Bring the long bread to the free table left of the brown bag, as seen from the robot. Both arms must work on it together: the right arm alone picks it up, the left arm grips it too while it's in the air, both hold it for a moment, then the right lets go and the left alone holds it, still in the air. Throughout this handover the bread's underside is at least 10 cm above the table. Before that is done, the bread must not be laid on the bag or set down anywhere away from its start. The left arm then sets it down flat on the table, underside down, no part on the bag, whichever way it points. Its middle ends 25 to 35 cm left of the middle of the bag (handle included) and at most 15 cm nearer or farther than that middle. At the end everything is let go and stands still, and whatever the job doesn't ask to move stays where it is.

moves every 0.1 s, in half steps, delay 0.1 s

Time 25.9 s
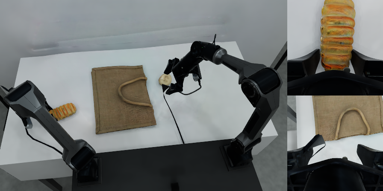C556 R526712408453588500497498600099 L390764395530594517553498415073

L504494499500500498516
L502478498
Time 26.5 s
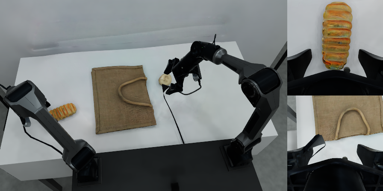C556 R526712408453588500497498600099 L390758395530594517553499415098

L493448493
L495458495
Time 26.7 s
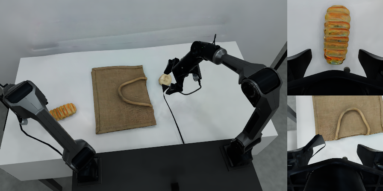C556 R526712408453588500497498600099 L389753394530594518553499415098

L495466495
L496470497
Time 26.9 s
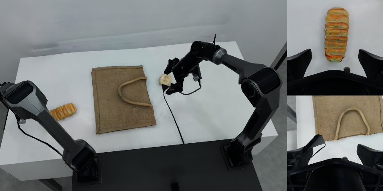C556 R526712408453588500497498600099 L388750394530594517553499415098

L496476497
L496478497
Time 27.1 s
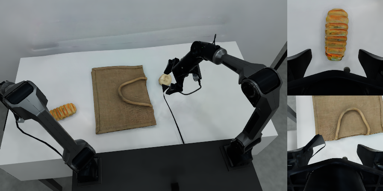C556 R526712408453588500497498600099 L388747394531594517553499415098

L496478497
L496478497
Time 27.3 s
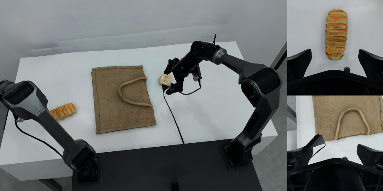C556 R526712408453588500497498600099 L388746394531594517553498415098

L498480496
L498488498
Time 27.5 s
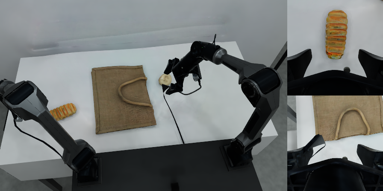C556 R526712408453588500497498600099 L388744393531594517553498415098

L498492498
L498496498
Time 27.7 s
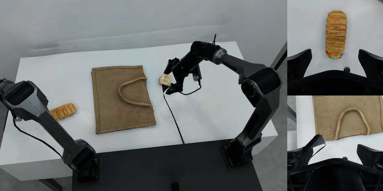C556 R526712408453588500497498600099 L388744393531594517553498415098

L498496498
L498496500
L498496500
hold
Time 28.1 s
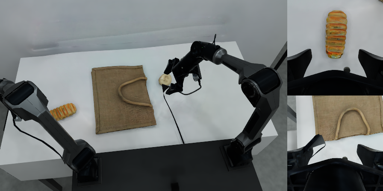C556 R526712408453588500497498600099 L387743393531594517553498415099

hold
hold
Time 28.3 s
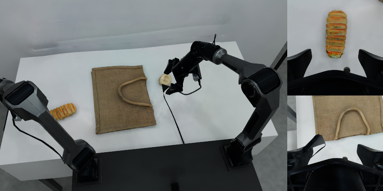C556 R526712408453588500497498600099 L387743393531594517553498415099

hold
hold
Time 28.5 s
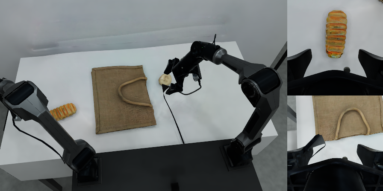C556 R526712408453588500497498600099 L387743393531594517553498415099

hold
hold
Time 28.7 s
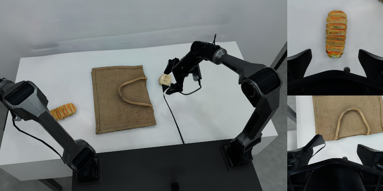C556 R526712408453588500497498600099 L387743393531594517553498415099

hold
hold
